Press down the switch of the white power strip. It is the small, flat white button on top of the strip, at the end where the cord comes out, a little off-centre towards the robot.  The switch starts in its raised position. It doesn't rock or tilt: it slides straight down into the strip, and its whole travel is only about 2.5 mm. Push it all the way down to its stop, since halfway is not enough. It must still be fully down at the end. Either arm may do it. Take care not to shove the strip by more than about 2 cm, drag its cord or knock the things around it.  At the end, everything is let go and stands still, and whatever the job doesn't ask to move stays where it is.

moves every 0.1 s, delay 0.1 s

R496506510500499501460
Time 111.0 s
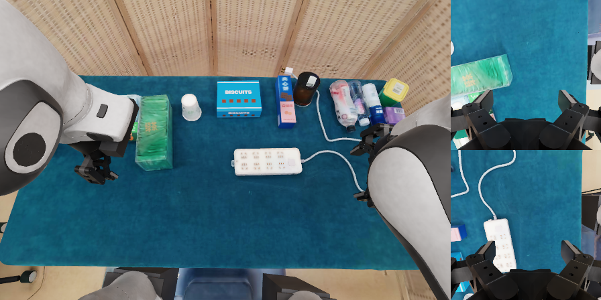C568 R569614282500600503488503401085e554532162 L444616293500600499488499401085e431532176

R492512519499498501460
R486526535498497502460
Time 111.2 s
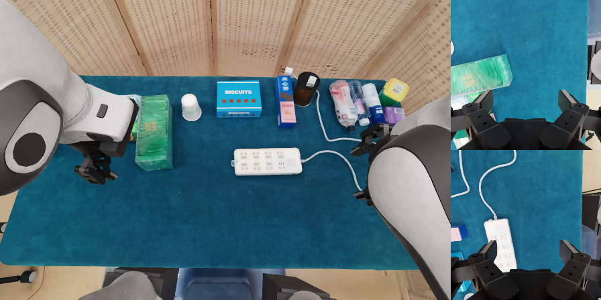C568 R569614283500600504488504401077e554532163 L444616293500600499488499401085e431532176

R480538547497496503460
R477550553496496504460
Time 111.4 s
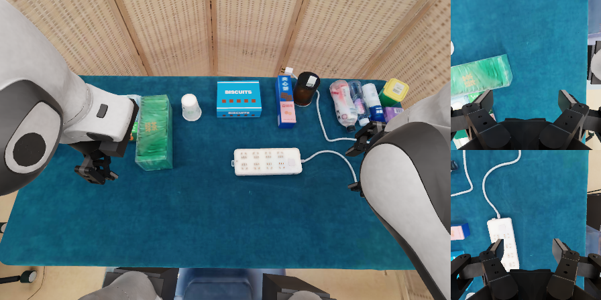C568 R568616287499600505490505401059e555530167 L444616293500600499488499401085e431532176

R477558555495495504460
R479565551494495505460
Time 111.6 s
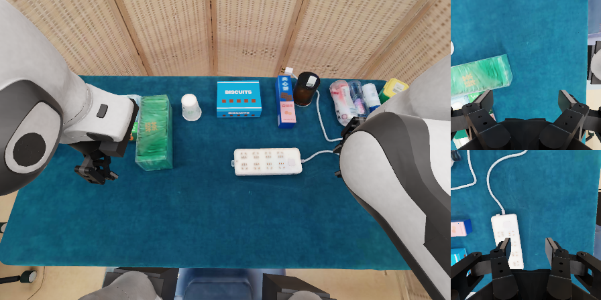C568 R565622293498600504492504400042e556527176 L444616293500600499488499401085e431532176

R481569547494495505463
R484572540495495505472
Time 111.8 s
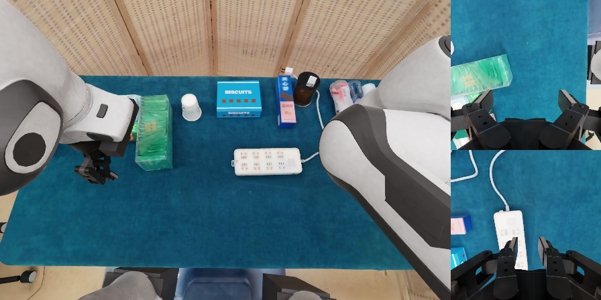C568 R562631300497600503494502400024e557524187 L444616293500600499488499401085e431532176

R486574535495495505481
R489572527496495504490
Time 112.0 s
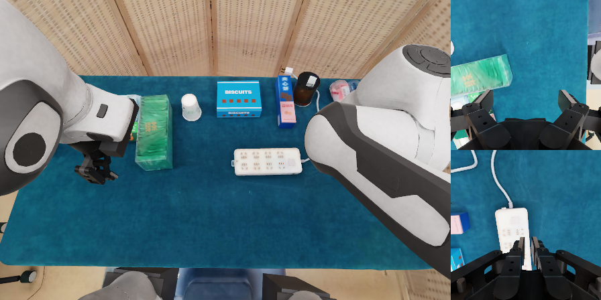C568 R560641305495600501496500400006e558524199 L444616293500600499488499401085e431532176

R491569522496495504500
R493560516497495504500
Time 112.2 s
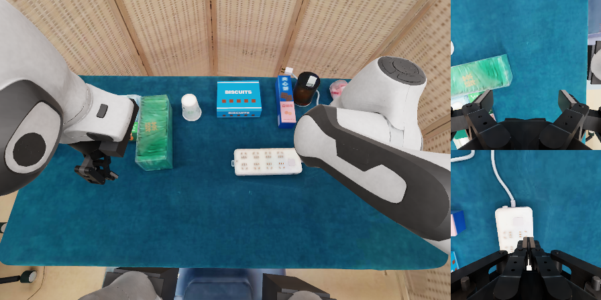C568 R559651308493600499498499400001e559524209 L444616293500600499488499401085e431532176

R494551513497496504500
R495539510498497503500
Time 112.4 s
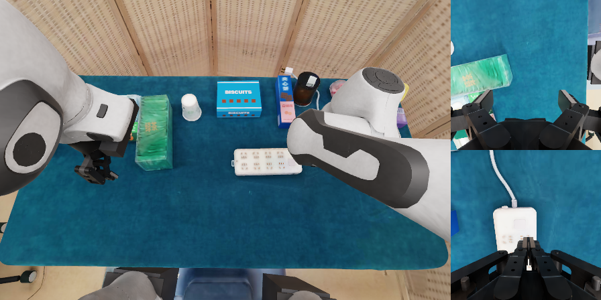C568 R558661310492600496501497400001e559526219 L444616293500600499488499401085e431532176

R496530508499498502499
R496521507
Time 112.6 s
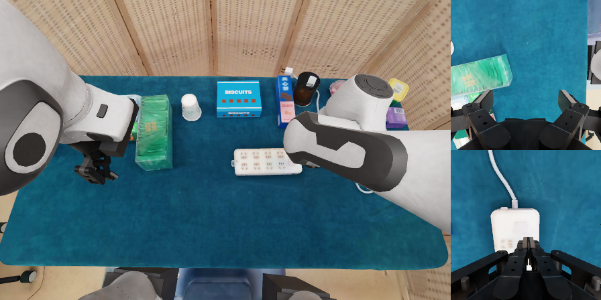C568 R558665310491600496501496400001e559527223 L444616293500600499488499401085e431532176

R496515505
R495510504
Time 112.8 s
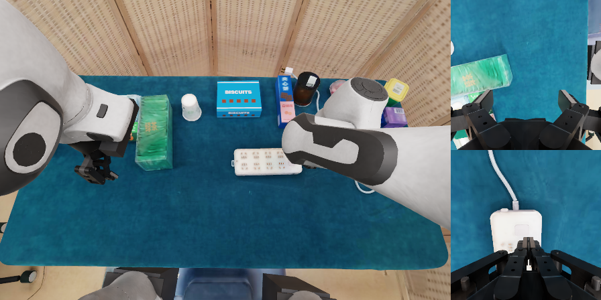C568 R558668311491600495502495400001e559528226 L444616293500600499488499401085e431532176

R495507504
R495505503
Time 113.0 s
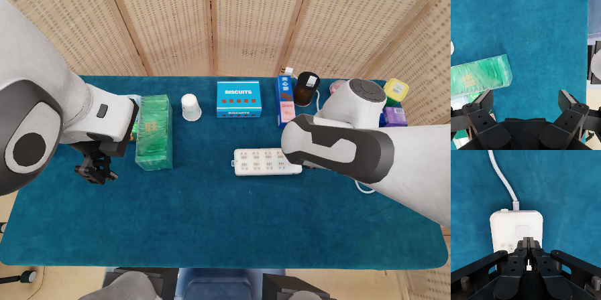C568 R558669311491600495502496400001e559528226 L444616293500600499488499401085e431532176

R496505503
R496505503
R496505503
R496505503
R496505503
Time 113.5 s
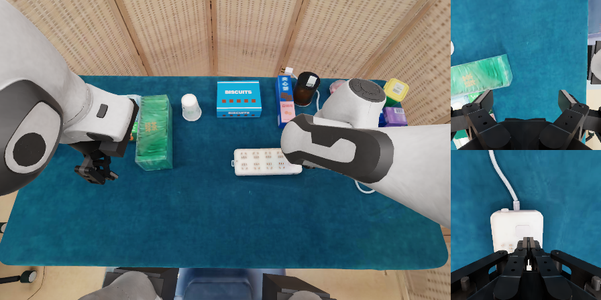C568 R558669311491599495502496400001e559528227 L444616293500600499488499401085e431532176

R497505502
R498504502
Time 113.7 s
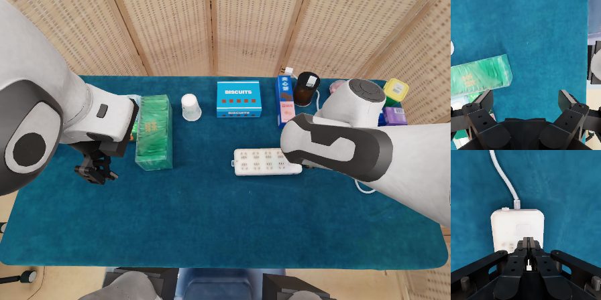C568 R558669311490599496502496400001e559529227 L444616293500600499488499401085e431532176

R499503501
hold
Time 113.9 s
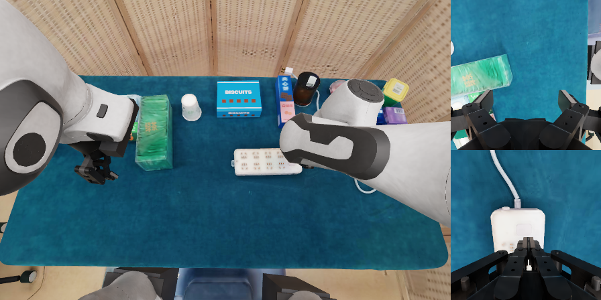C568 R557670312490599495502496400001e559529228 L444616293500600499488499401085e431532176

hold
hold
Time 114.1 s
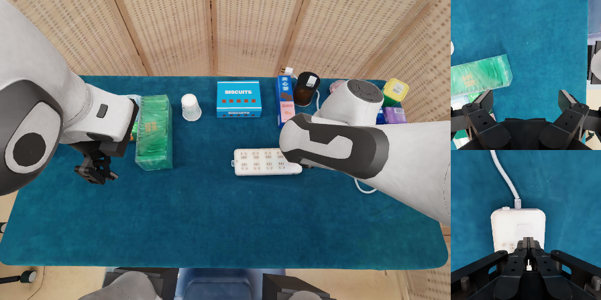C568 R557670312490599495503496400001e559529228 L444616293500600499488499401085e431532176

hold
R498507502
R497514504
R498514503
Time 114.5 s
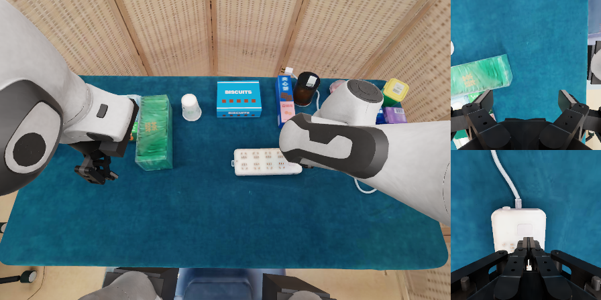C568 R557670312490599496502496400001e559529229 L444616293500600499488499401085e431532176

R498516502
R500516502
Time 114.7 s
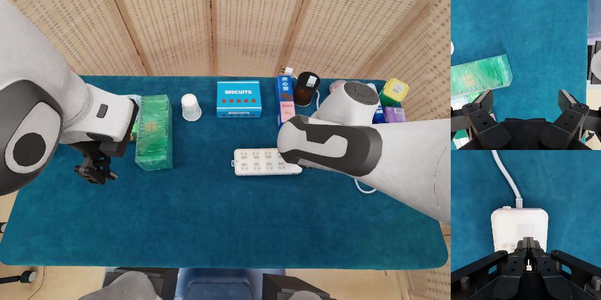C568 R557673312490599496503496400001e559530230 L444616293500600499488499401085e431532176

R500512502
R500511502
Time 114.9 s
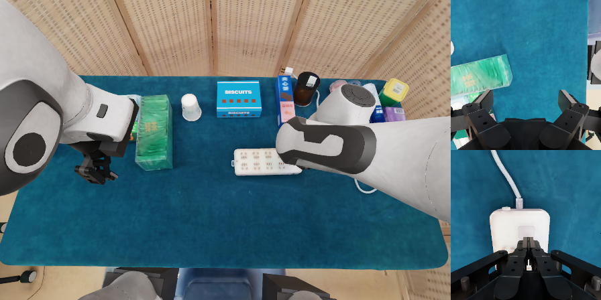C568 R557675312490599495503496400001e559531232 L444616293500600499488499401085e431532176

R500510501
R500507501
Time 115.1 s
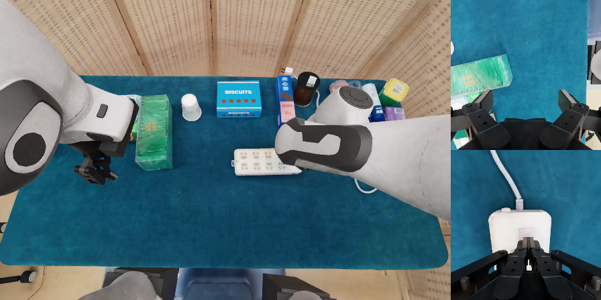C568 R557676312490599495503496400001e559531234 L444616293500600499488499401085e431532176

R500507501
R500508501
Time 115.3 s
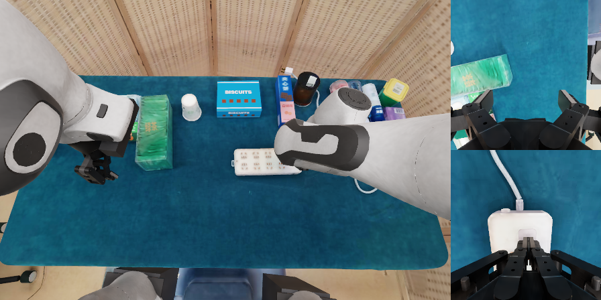C568 R557678312490599495503496400001e559532235 L444616293500600499488499401085e431532176

R500506501
R500507501
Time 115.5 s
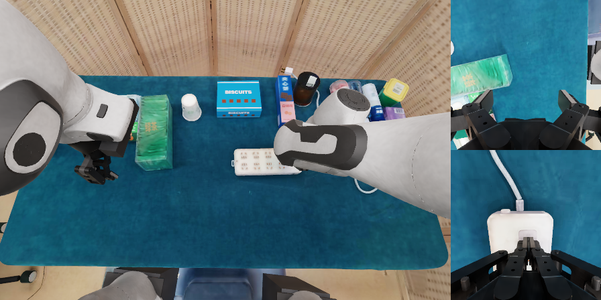C568 R557678313490599495503496400001e559532235 L444616293500600499488499401085e431532176

R500508501
R500507501
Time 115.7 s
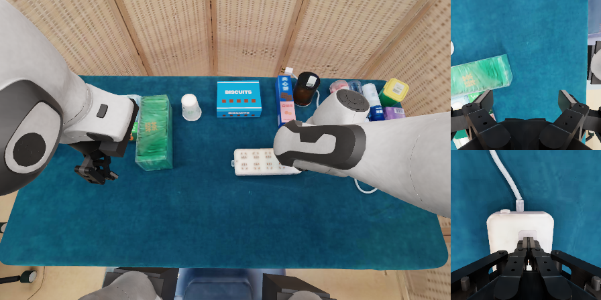C568 R557679313490599496502496400001e559532236 L444616293500600499488499401085e431532176

R500507501
R500507500
R500507500
R500507500
R500507500
R500507500
R500507500
R500507500
R500507500
R500507500
R500507500
R500507500
R500498500
R500489500
R502471500500499500540
R504454500500499500540
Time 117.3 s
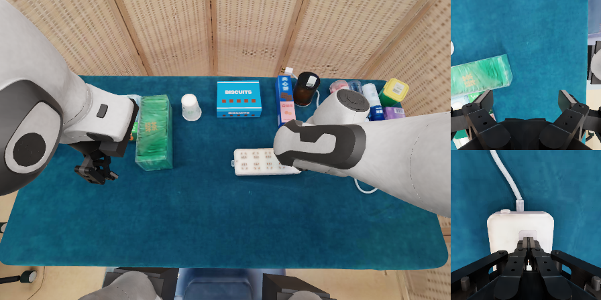C568 R557679313490599496502496400003e559532236 L444616293500600499488499401085e431532176

R513436498499499500540
R523423495499500500540
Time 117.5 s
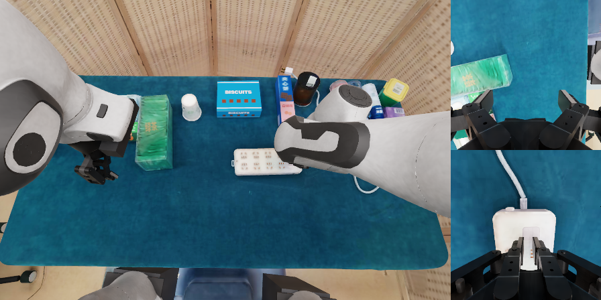C568 R556675314489599496503496400017e559531233 L444616293500600499488499401085e431532176

R533428492499500499540
R539438490499500498540
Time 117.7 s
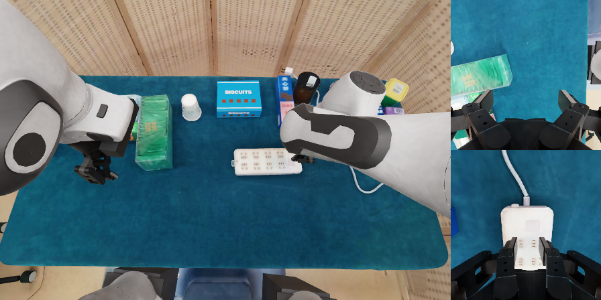C568 R558665316488599496503496400034e559529227 L444616293500600499488499401085e431532176

R532460488499499498540
R521478487498499498539
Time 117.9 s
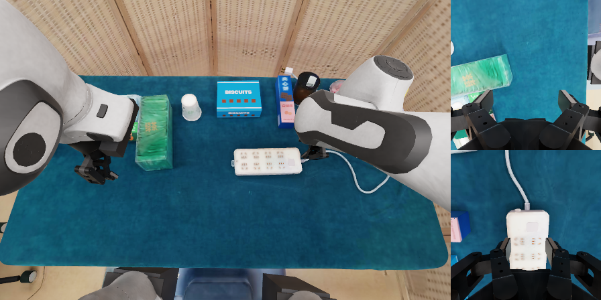C568 R562656316488599497502498400050e560527221 L444616293500600499488499401085e431532176

R512490487497499498531
R508495488497499498522
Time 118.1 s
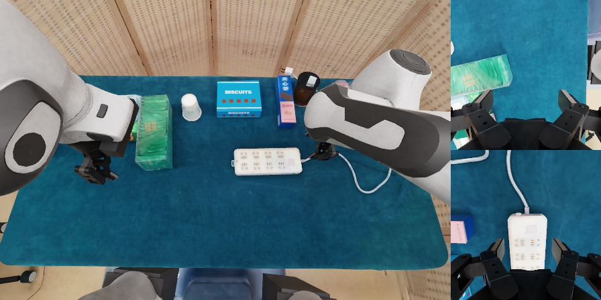C568 R565654316488599498502498400067e560526219 L444616293500600499488499401085e431532176

R507495489497499498514
R507495490498499498506
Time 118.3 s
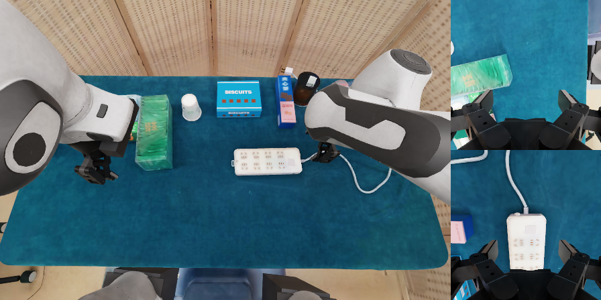C568 R565654316488599497502498400082e560526219 L444616293500600499488499401085e431532176

R507495490498499498500
R507495490498499498500
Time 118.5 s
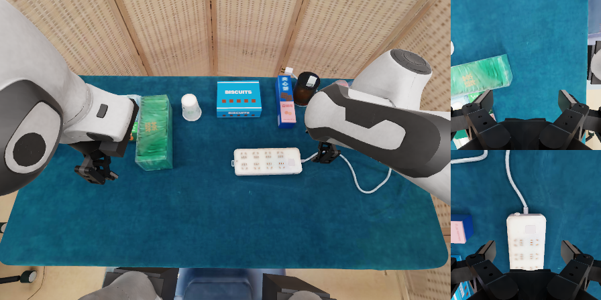C568 R565654316487599497502498400085e560526219 L444616293500600499488499401085e431532176

R507495490498499498500
R507495490498499498500
R507495490498500498500
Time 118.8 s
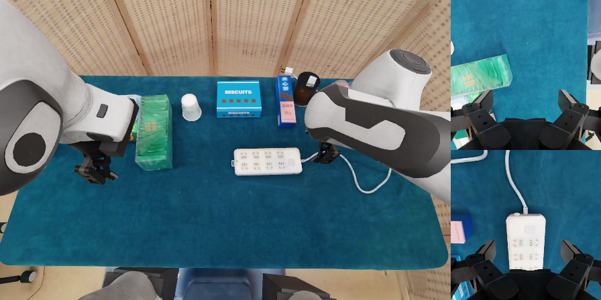C568 R565654315488599497503497400085e560526219 L444616293500600499488499401085e431532176

R506495492
R504495494
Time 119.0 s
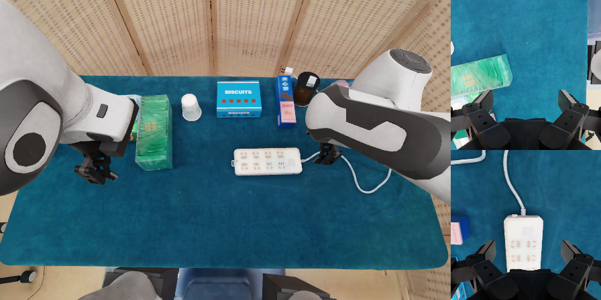C568 R566653314489599496504496400085e561526218 L444616293500600499488499401085e431532176

R502497495
R501498496
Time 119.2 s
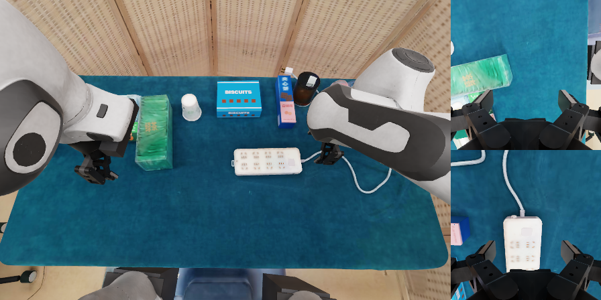C568 R566653314489599495504496400085e561526218 L444616293500600499488499401085e431532176

R501498496
R501498496
R501498496
R501498496
R501498496
R501499496
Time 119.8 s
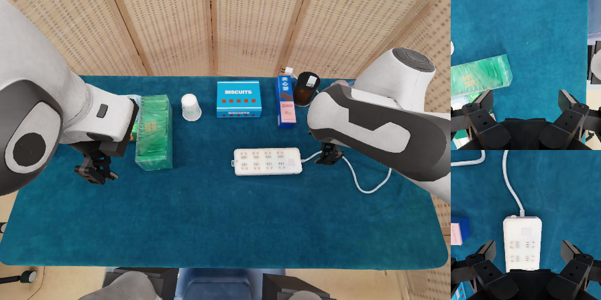C568 R566653314489599495504496400085e561526218 L444616293500600499488499401085e431532176

R501499497
R501500498
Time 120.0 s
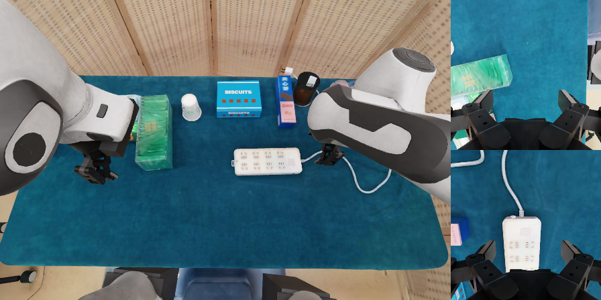C568 R566652313489599495504496400085e561526217 L444616293500600499488499401085e431532176

hold
hold
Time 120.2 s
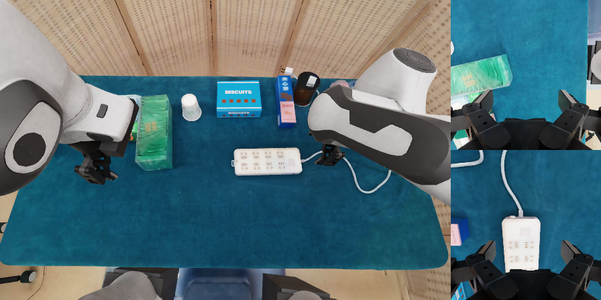C568 R567652313489599495503496400085e561526217 L444616293500600499488499401085e431532176

hold
hold
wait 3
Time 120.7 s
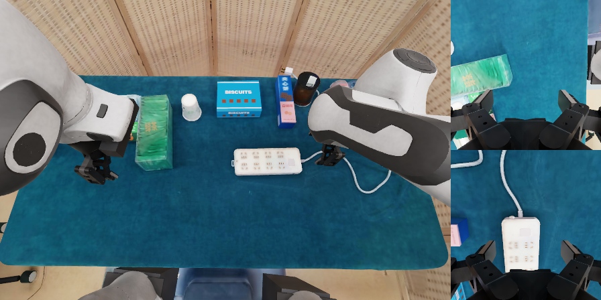C568 R567652313489599495503495400085e561526217 L444616293500600499488499401085e431532176

hold
hold
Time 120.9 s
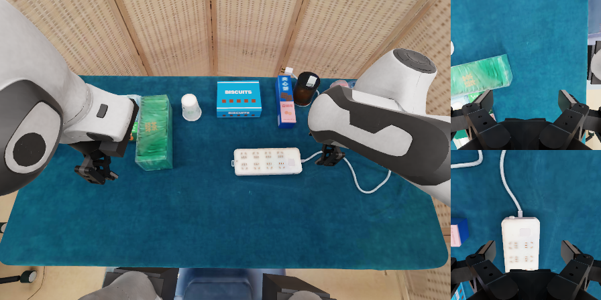C568 R567652313489599495503495400085e561526217 L444616293500600499488499401085e431532176

hold
hold
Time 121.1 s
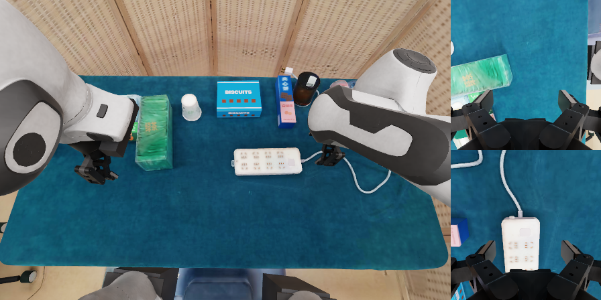C568 R567652313489599495503495400085e561526217 L444616293500600499488499401085e431532176

hold
hold
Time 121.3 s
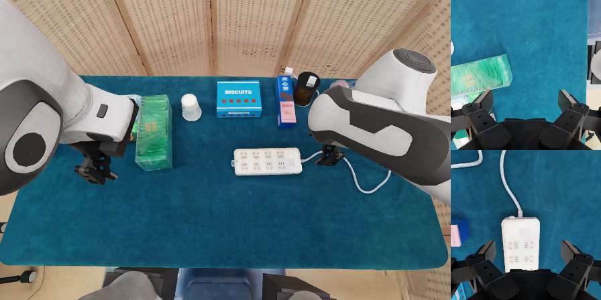C568 R567652313489599495503495400085e561526217 L444616293500600499488499401085e431532176

done
